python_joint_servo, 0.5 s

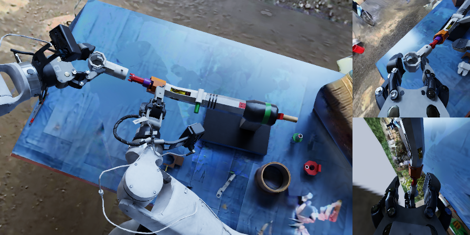R joints -55 -93 30 -96 47 13 -74, 488 81 190, 94 4 -34, -34 28 -90, 65. L joints -28 -23 41 -97 18 -17 4, 542 244 230, 64 -63 -44, -76 -61 -23, 44. Camera 232 -15 857, 30 5 -95, 17 -98 0
right.servo_j([-0.953, -1.627, 0.517, -1.683, 0.828, 0.223, -1.296])
right.gripper.move(0.065)
left.servo_j([-0.481, -0.396, 0.711, -1.693, 0.314, -0.294, 0.078])
left.gripper.move(0.044)

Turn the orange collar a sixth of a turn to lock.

right.servo_j([-0.984, -1.686, 0.533, -1.619, 0.785, 0.193, -1.273])
right.gripper.move(0.064)
left.servo_j([-0.481, -0.394, 0.710, -1.693, 0.315, -0.294, 0.077])
left.gripper.move(0.000)
